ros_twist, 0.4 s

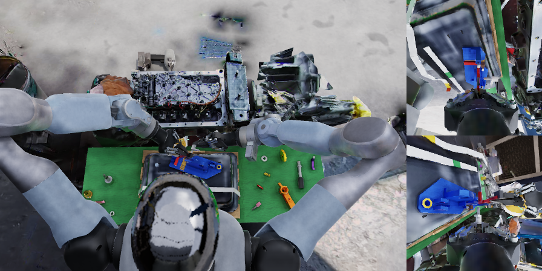R 385 0 641, 0 87 -49, 14 49 86, 13. L 330 26 676, -18 -65 -74, 96 -27 0, 6. Camera -28 -38 1726, 38 1 -92, 6 -100 1

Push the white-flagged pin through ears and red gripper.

right_twist: {linear: {x: -0.008, y: 0.011, z: -0.021}, angular: {x: 0.02, y: -0.02, z: 0.00}}
right_gripper: {position: 0.000}
left_twist: {linear: {x: 0.000, y: 0.000, z: 0.000}, angular: {x: 0.00, y: 0.00, z: 0.00}}
left_gripper: {position: 0.000}
